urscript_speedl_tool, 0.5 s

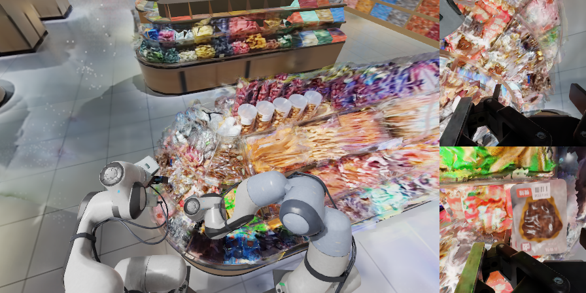R -91 1089 403, 6 97 23, -23 24 -95, 87. L -293 771 450, 3 89 45, -100 3 1, 88. Camera 1214, 0 76 65, 100 0 0

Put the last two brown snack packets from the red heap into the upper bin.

speedl(in_tool([0.004, -0.006, 0.019, 0.00, 0.01, -0.02]), a=5) # right
rq_move(1) # right
speedl(in_tool([0.000, 0.000, 0.000, 0.00, 0.00, 0.00]), a=5) # left
rq_move(0) # left
